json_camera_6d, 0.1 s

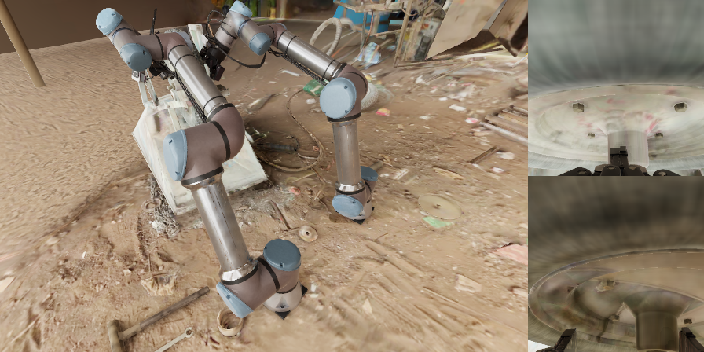R -264 -415 1094, -60 64 48, -55 -77 33, 88. L -380 -409 1057, 27 17 95, 45 85 -28, 1. Camera 874, -1 -81 -59
{"right": {"position": [-0.264, -0.415, 1.094], "rotation": [-0.580, 0.069, -0.812, -0.551, -0.767, 0.329], "gripper": 0.088}, "left": {"position": [-0.380, -0.409, 1.057], "rotation": [0.851, -0.504, -0.147, 0.453, 0.846, -0.280], "gripper": 0.001}}

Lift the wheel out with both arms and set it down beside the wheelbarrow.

{"right": {"position": [-0.265, -0.422, 1.084], "rotation": [-0.527, 0.137, -0.839, -0.556, -0.802, 0.218], "gripper": 0.088}, "left": {"position": [-0.373, -0.421, 1.047], "rotation": [0.855, -0.493, -0.160, 0.448, 0.859, -0.248], "gripper": 0.000}}
